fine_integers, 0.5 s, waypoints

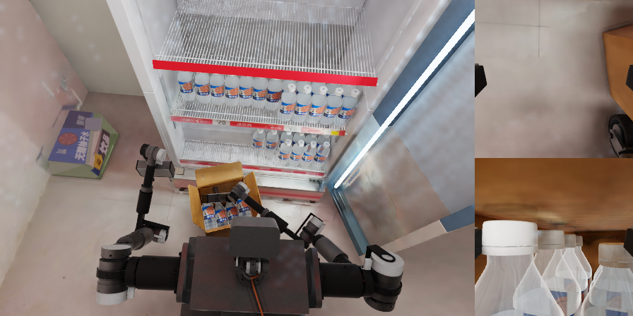R 452 183 216, 31 42 -85, 25 -90 -35, 82. L 467 411 398, 1 -1 -100, 0 -100 1, 82. Camera -99 44 1679, 48 0 -88, 4 -100 2
45189,18342,21574,-26786,-2594,-5106,8200,46672,41074,39769,31269,59,194,8192

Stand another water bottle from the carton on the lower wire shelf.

45168,18942,21374,-26577,-2679,-5137,2068,46675,41074,39772,31269,59,196,8191
